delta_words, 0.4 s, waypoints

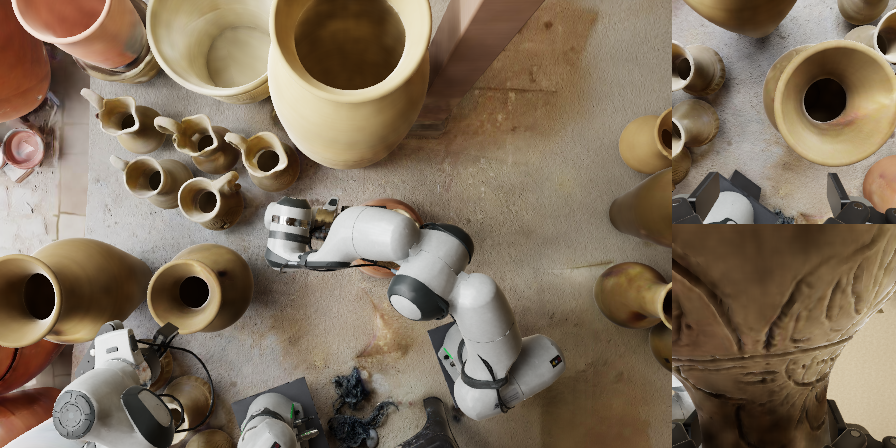R 155 1265 9, 98 -4 -17, 17 -7 98, 90. L -384 1055 -236, 1 100 5, 51 -5 86, 89. Camera 1612, -1 100 4, 100 1 0

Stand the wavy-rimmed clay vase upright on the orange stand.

R left 1 down 26 away 3 tipnear 5 cw 1 tipleft 3 L open 1
